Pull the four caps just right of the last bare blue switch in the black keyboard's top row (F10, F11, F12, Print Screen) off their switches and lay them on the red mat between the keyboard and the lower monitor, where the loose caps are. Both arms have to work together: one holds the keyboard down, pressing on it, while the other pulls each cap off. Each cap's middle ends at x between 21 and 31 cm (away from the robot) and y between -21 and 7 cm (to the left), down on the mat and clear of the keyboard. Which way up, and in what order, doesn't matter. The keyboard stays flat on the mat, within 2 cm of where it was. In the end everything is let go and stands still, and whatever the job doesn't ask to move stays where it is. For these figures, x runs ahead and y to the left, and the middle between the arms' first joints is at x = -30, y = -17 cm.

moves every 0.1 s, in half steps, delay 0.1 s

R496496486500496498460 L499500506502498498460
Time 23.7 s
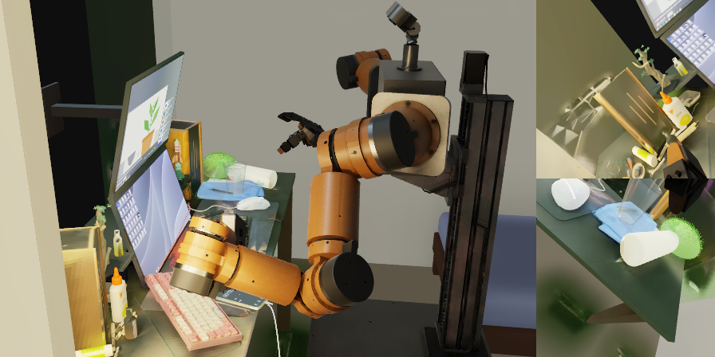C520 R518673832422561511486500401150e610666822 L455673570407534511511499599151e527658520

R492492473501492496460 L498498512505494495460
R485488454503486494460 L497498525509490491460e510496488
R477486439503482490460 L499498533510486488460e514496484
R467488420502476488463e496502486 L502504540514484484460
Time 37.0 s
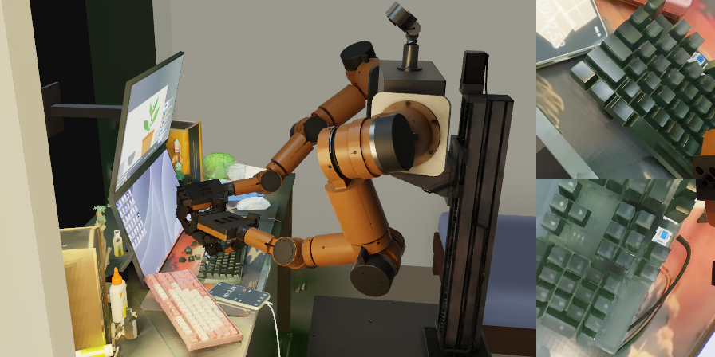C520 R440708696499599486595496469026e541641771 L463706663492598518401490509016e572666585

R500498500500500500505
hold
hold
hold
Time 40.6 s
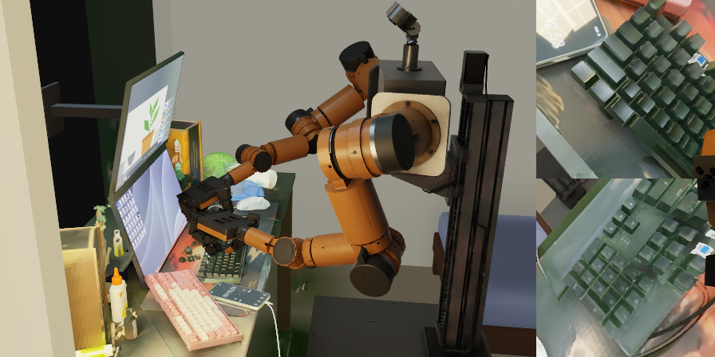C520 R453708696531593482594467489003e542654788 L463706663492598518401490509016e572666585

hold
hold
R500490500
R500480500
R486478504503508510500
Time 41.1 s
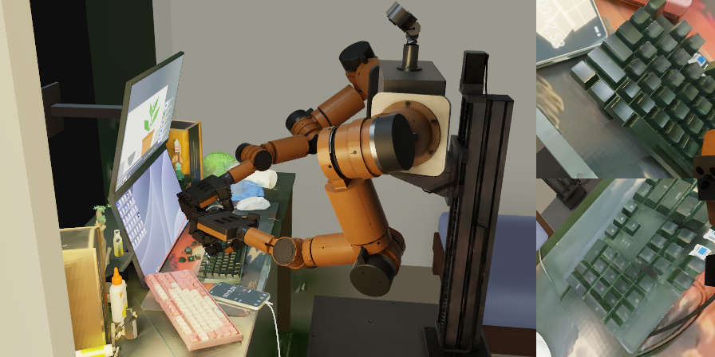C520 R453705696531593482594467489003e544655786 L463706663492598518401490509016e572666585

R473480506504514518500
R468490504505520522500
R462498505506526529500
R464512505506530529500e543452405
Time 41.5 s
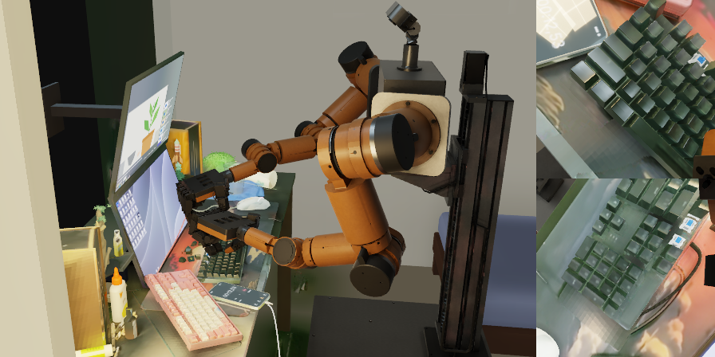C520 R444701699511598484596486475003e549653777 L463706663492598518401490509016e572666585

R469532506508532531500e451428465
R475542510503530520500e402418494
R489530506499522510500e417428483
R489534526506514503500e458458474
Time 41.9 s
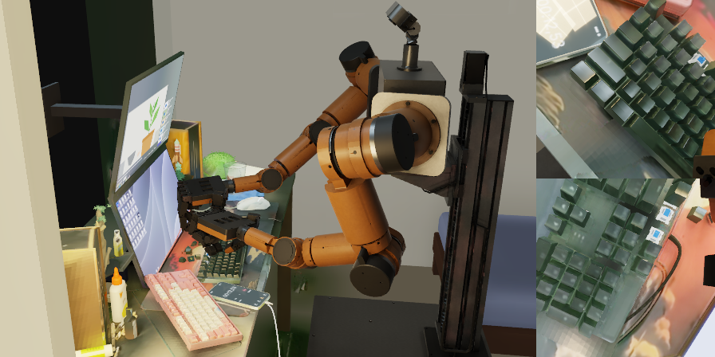C520 R441706695497598482594497465003e545644769 L463706663492598518401490509016e572666585

R480528541510510503500e488482475
R491506509505500503510
R498500500500498502510
R500498500500500500521
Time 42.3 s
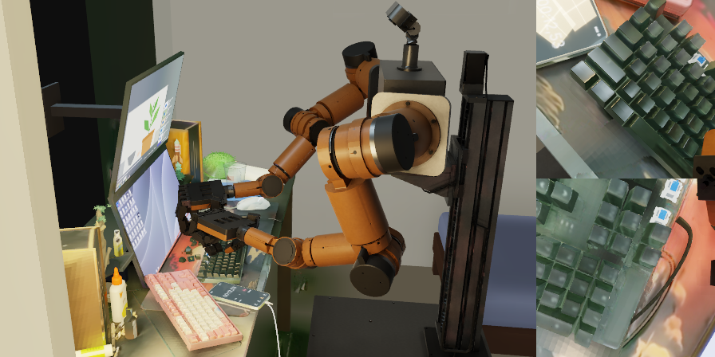C520 R438710700494599486592500461014e542640765 L463706663492598518401490509016e572666585

R500496500500500500518
R500498500500500500505e513520506
Re512514502
hold
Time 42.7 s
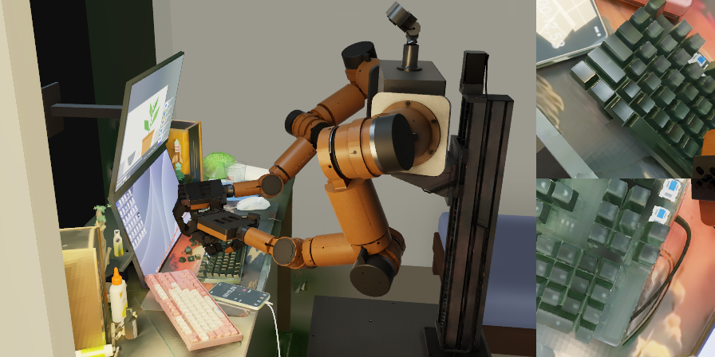C520 R438709700495599487592500461032e543642766 L463706663492598518401490509016e572666585

hold
hold
hold
hold
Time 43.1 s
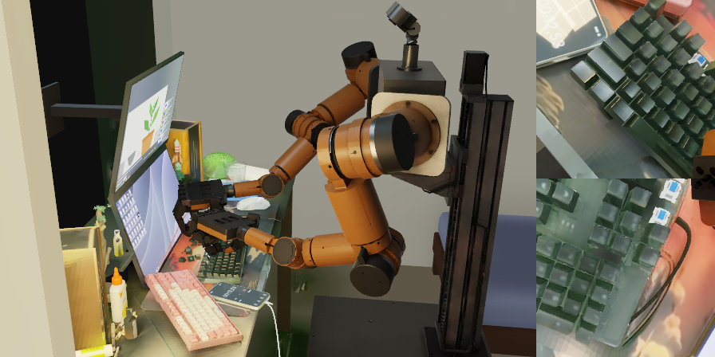C520 R438709700495599487592500461032e544643767 L463706663492598518401490509016e572666585

R506484497
R511470492
R524474486494490485500
R539478474492476473500
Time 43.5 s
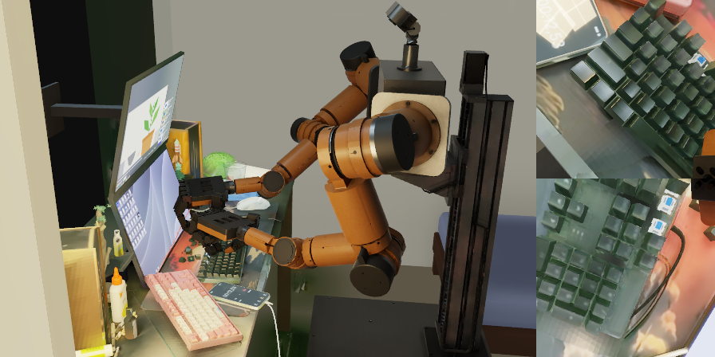C520 R441705697500599486594495465032e548648769 L463706663492598518401490509016e572666585

R541484476490474469500
R542490472489472467500
R531494477492478475500
R520498485496484482500
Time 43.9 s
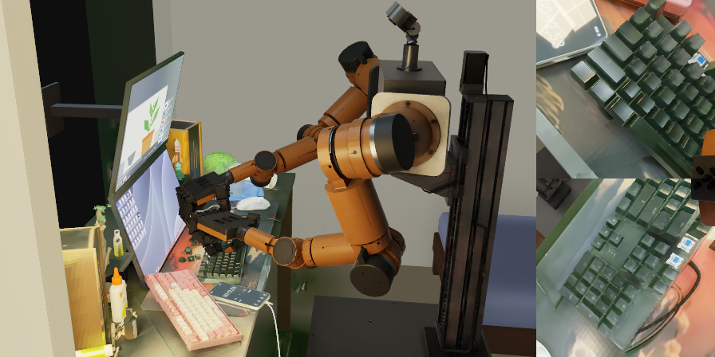C520 R450702692526595482595471485032e550651773 L463706663492598518401490509016e572666585

R509500493497492490500
hold
hold
hold
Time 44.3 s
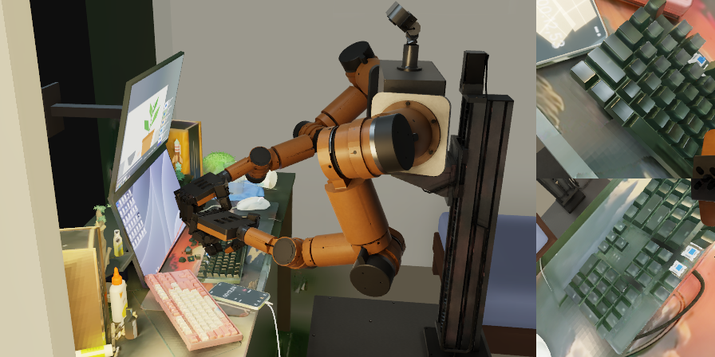C520 R451703691531593482594467489032e547651775 L463706663492598518401490509016e572666585

hold
R502514502
R506526503500502500500
R503526504
R502522500
R500516502502500502490
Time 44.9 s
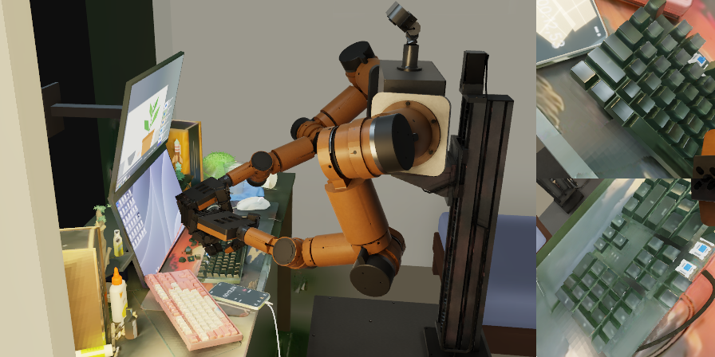C520 R452707691531593481594467488032e547652776 L463706663492598518401490509016e572666585

R503512504502500502490
R505506505500500500492
R507504507500500500492
R505504503500500500491
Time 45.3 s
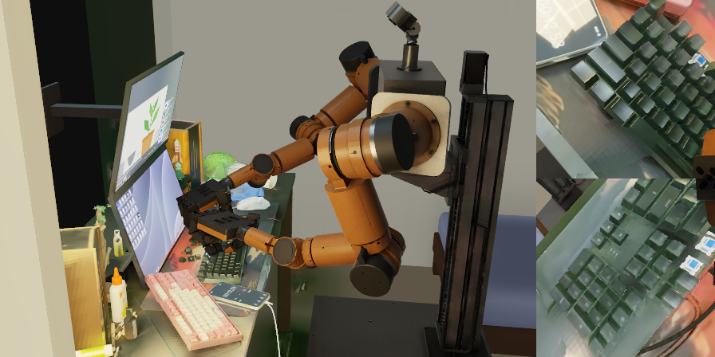C520 R453709692530594482594468488013e547652778 L463706663492598518401490509016e572666585

R500504500500500498493
hold
R502498500
R502496502
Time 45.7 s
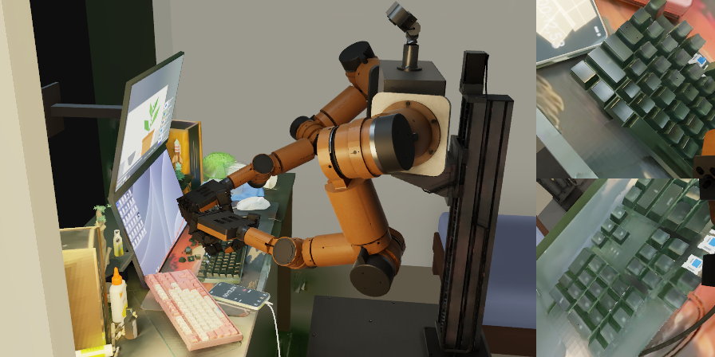C520 R453709692531593482594467488002e547653777 L463706663492598518401490509016e572666585

R500494500
R500490500
R500488500
R500494500
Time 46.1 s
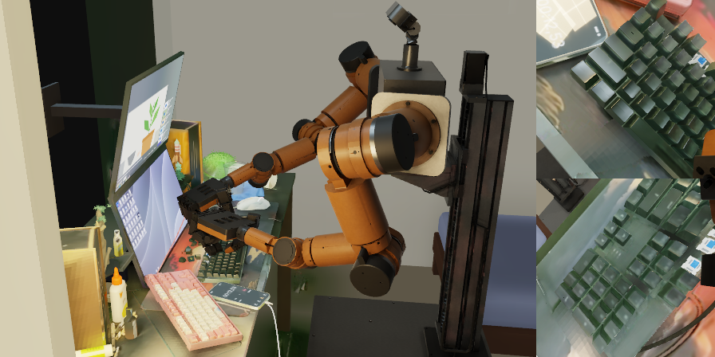C520 R453708692531593482594467488002e548653777 L463706663492598518401490509016e572666585

hold
hold
hold
R500490500
R500480500
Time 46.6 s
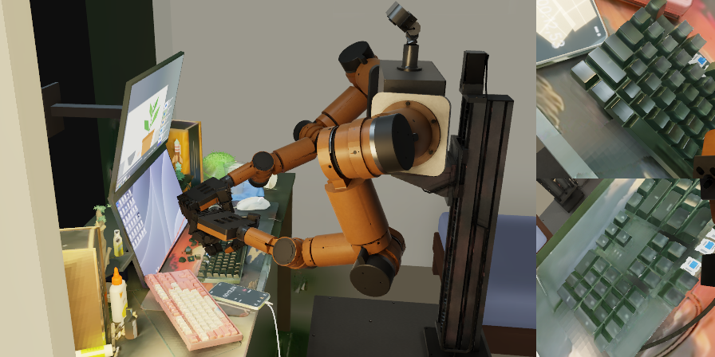C520 R453706692531593482594467488002e550653775 L463706663492598518401490509016e572666585

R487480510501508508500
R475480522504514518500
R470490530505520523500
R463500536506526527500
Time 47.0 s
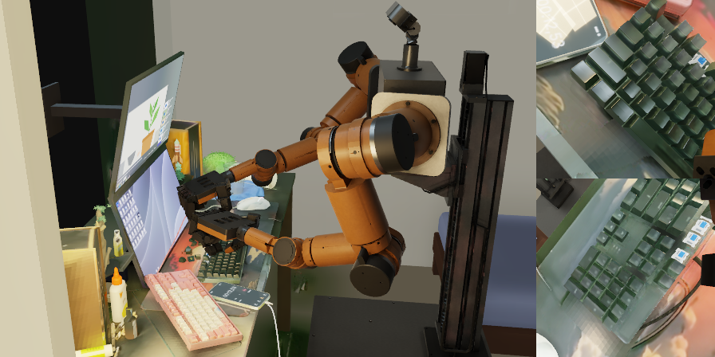C520 R448702697517597482595479477002e553653773 L463706663492598518401490509016e572666585

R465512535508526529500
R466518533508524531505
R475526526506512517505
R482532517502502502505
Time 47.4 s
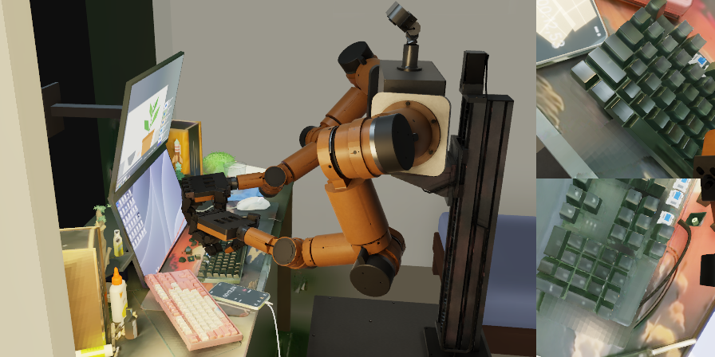C520 R440706704495599486592499461001e553653772 L463706663492598518401490509016e572666585

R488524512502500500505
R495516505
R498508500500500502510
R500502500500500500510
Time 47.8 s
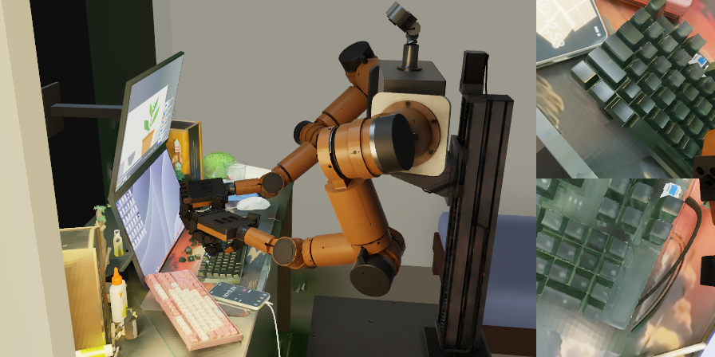C520 R439710705494599487592500461010e549651773 L463706663492598518401490509016e572666585

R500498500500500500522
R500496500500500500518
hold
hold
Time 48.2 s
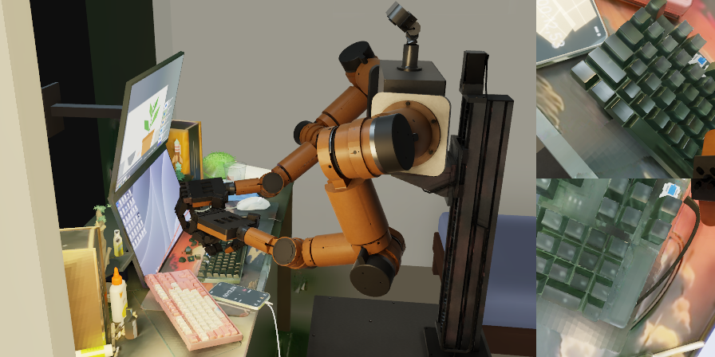C520 R439709705495599487592500461032e550651773 L463706663492598518401490509016e572666585

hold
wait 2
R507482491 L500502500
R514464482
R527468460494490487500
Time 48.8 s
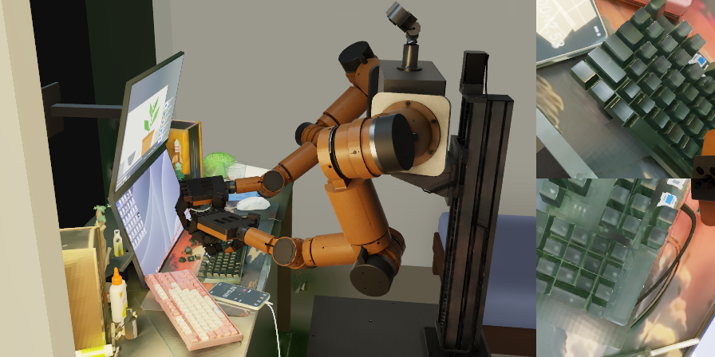C520 R440705704495599487592500461032e551652772 L463706663492598518401490509016e572666585

R538476442490478473500
R540484442492474469500
R540490440491472467500
R528494454490478475500
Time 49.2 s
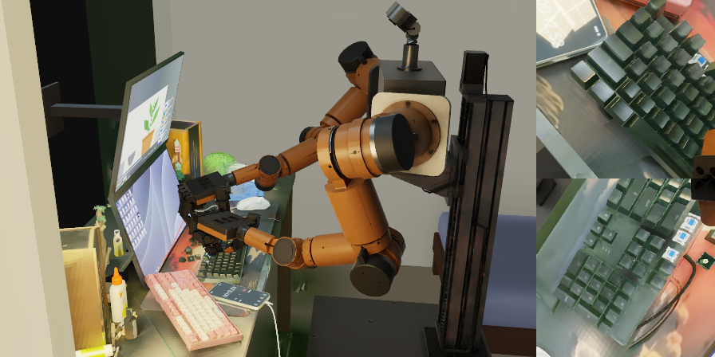C520 R450703690522596483595475481032e552651771 L463706663492598518401490509016e572666585

R518498469494486483500
R508500487499492492500
R498496498
hold
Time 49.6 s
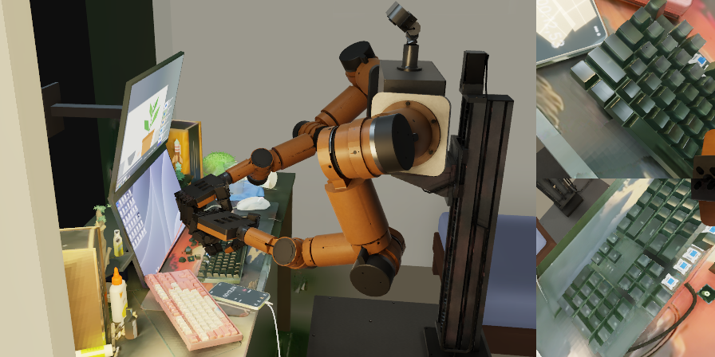C520 R452702686530593481594467488032e547648771 L463706663492598518401490509016e572666585

hold
L500500498
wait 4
R502514502 L500502500
R504526501
R501526504
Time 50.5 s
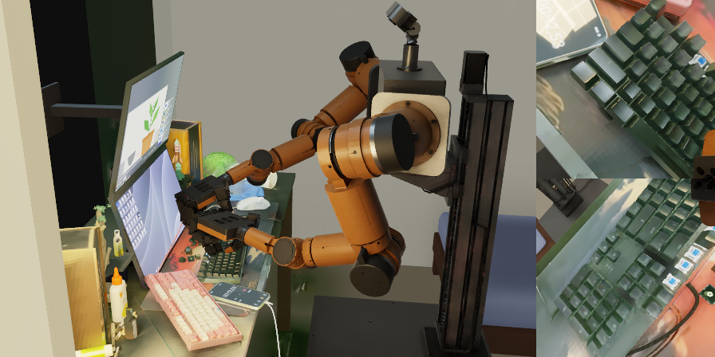C520 R452704686531593481594467488032e546649772 L463706663492598518401490509016e572666585

R499522504
R501516504502502500490
R503512504502502500490
R506506501500500500492
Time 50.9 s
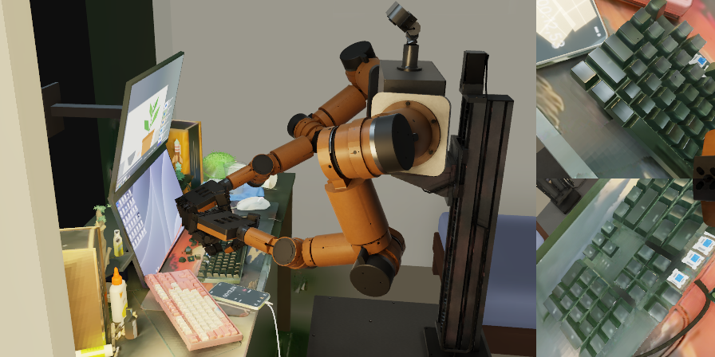C520 R452708687531593481593467487021e545649774 L463706663492598518401490509016e572666585

R507504505500500502493
R505504503500500500490
R502504502500500498493
R500500500
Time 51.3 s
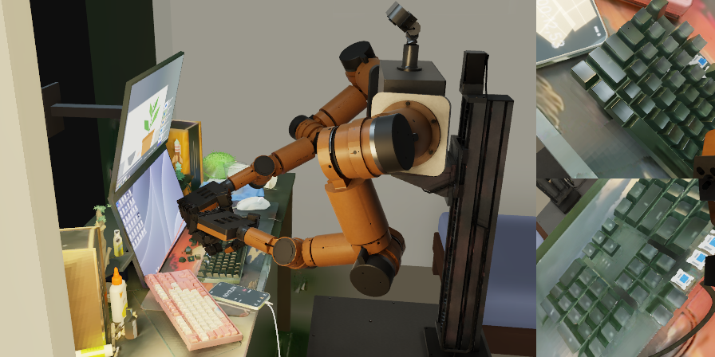C520 R453709688530593481594467487002e546650774 L463706663492598518401490509016e572666585

hold
R500496500
R500494500
R500492500
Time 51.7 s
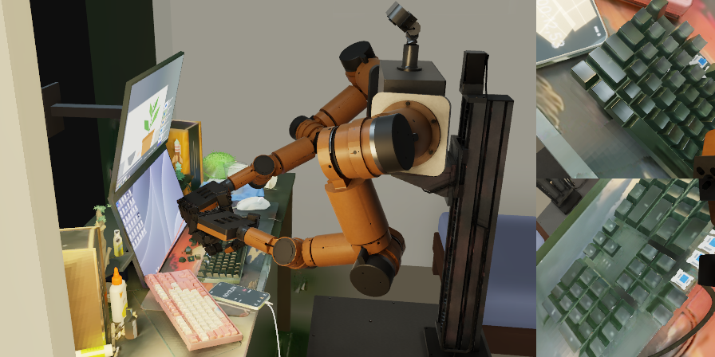C520 R453709688531593481593467487002e547650774 L463706663492598518401490509016e572666585

R500488500
R500494500
L500502500
hold
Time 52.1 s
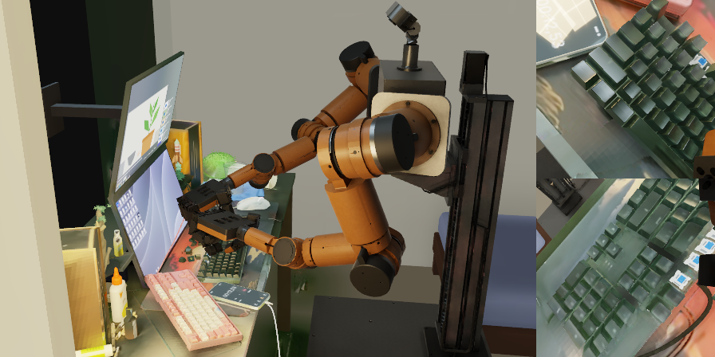C520 R453707688531593481593467487002e548650773 L463706663492598518401490509016e572666585

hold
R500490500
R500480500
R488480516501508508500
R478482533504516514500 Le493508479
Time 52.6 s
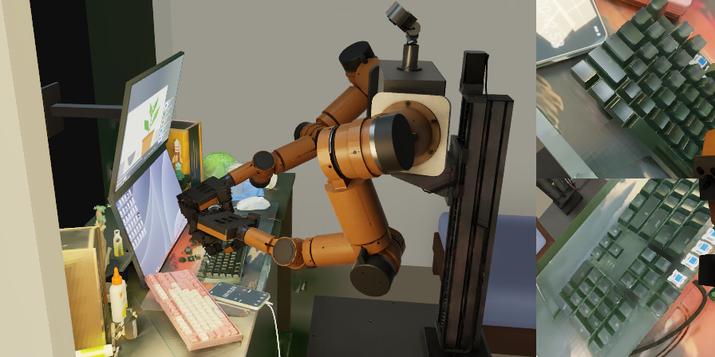C520 R452704689527595482594470485002e550650771 L463706663492598518401490509016e572666584

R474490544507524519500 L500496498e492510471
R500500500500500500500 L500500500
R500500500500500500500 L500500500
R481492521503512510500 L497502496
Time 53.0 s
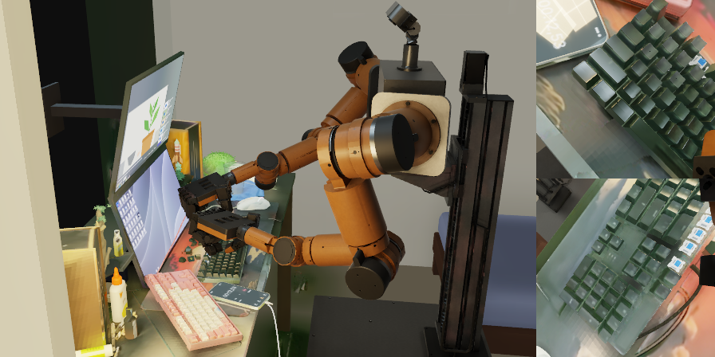C520 R448702694518597483595478476002e554651770 L463706663492598518401490509016e571667581

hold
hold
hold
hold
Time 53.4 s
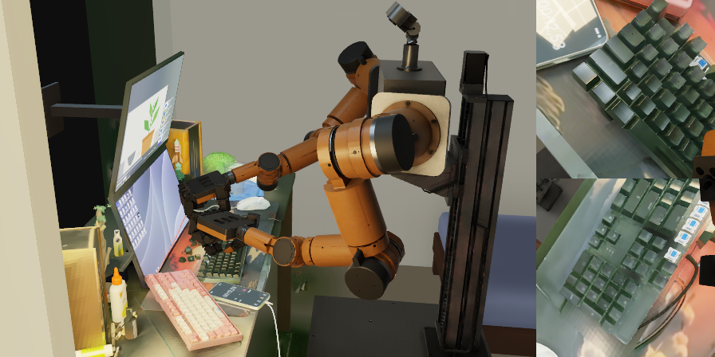C520 R448702695518597483594478475002e556652769 L463706662492598518401490509016e571667581

R502490498498498500540 L499482496
R504480497498498498540 L499464492
R507474491500498498525 L497456478
R514472482497498496513 L495452466
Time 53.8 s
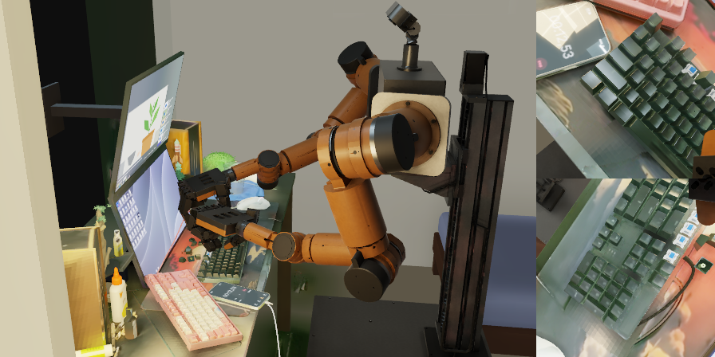C520 R449699694518597483595478476052e557652768 L463700660492598518401490509016e570668576

R515478480492494499500 L494458456498500500525
R509490489 L496480472498500502525
L501498494498500502506
hold
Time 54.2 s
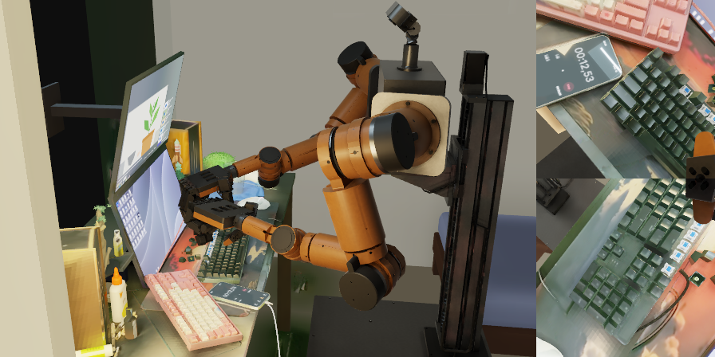C520 R451696691519596480595477480057e558652767 L462694654492598517401490509041e569670569

hold
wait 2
R507502493494502499500
R507502493494502499500
hold
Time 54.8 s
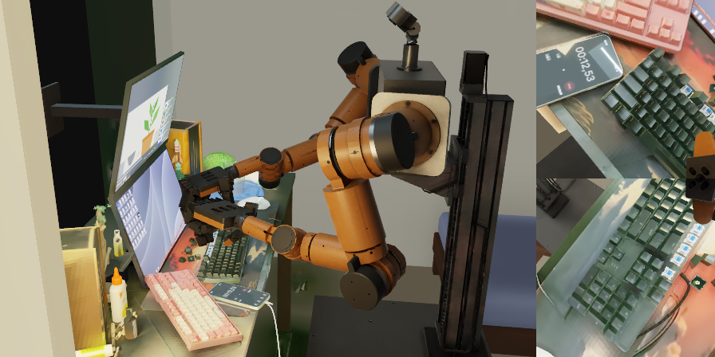C520 R452696690520595477595476480057e559652768 L462694654492598517401490509040e569670569

hold
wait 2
R514510488491506493500
R516512488495512493500
R512498496509510489500
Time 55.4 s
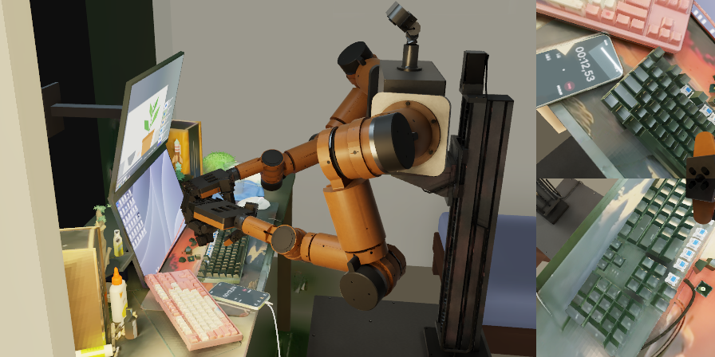C520 R453698689520594473593473477057e559653767 L462694654492598517401490509040e569670569

R530494482508520473500
R546524479507522465500e441484496
R564568483512520456500e434482501
R566594493514514458500e442486506
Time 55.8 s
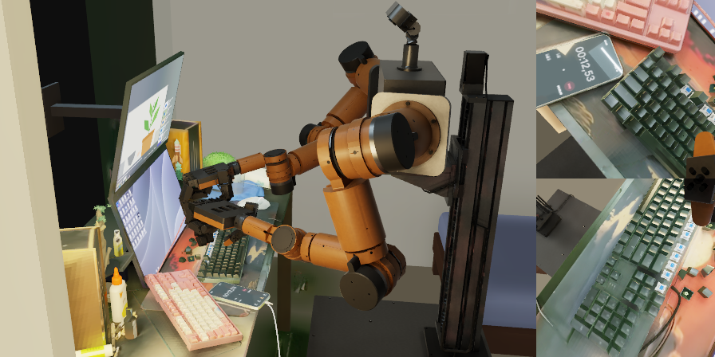C520 R452688685518592465591471470057e556652767 L462694654492598517401490509040e569670569

R559600502517508463500e453490509
R542580510516504473500e467492507
R520542511510502486500e482494503
R500504502
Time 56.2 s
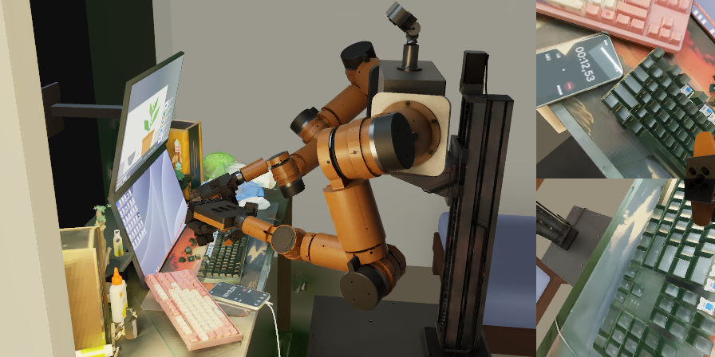C520 R460701686532590472584459464057e550651767 L462694654492598517401490509040e569670569

hold
hold
hold
R500502498
R500504498
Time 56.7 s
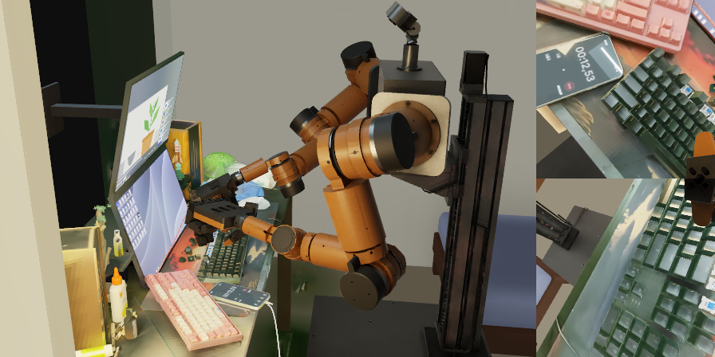C520 R460701685532590471584459464057e550650767 L462694654492598517401490509040e569670569

R500504500
R500506500
R500506500
R500500500
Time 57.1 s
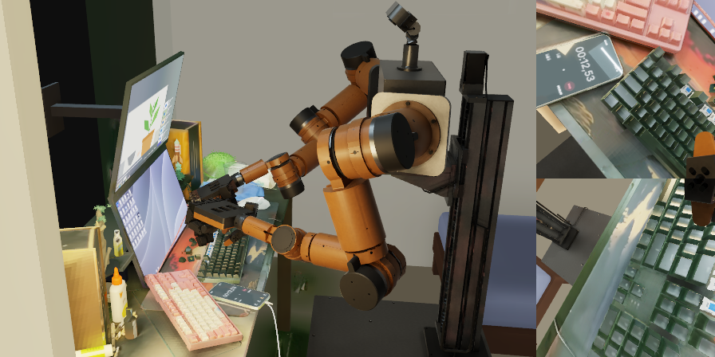C520 R460702685532590471584459464056e549650767 L462694654492598517401490509040e569670569

R500500500
hold
hold
R500504500
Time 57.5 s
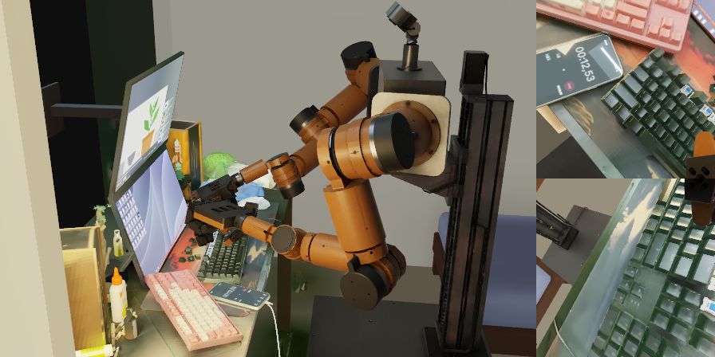C520 R460702685532590471584459464056e549650768 L462694654492598517401490509040e569670569

R500508500500498502500
R494506503
R487504506
R485500506
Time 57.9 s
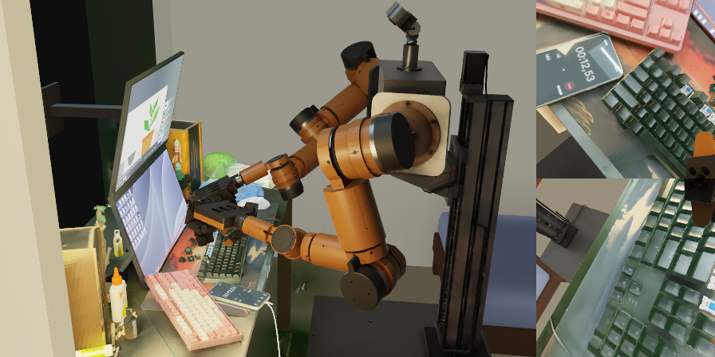C520 R458703686532591472584460464056e549650768 L462694654492598517401490509040e569670569

R487500508
R491488505e509498491
R496476503e514498488
R499488518
